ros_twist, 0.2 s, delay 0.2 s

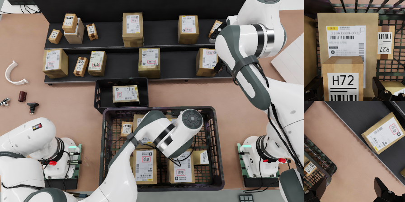R 335 -280 332, 0 0 -100, 73 -68 0, 89. L 49 -93 127, -1 0 -100, 4 -100 0, 84. Camera -90 32 1040, 34 0 -94, -1 -100 -1

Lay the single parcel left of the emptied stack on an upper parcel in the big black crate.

right_twist: {linear: {x: 0.000, y: 0.000, z: 0.000}, angular: {x: 0.00, y: 0.00, z: 0.00}}
right_gripper: {position: 0.089}
left_twist: {linear: {x: -0.008, y: 0.023, z: 0.083}, angular: {x: 0.00, y: 0.00, z: 0.00}}
left_gripper: {position: 0.084}
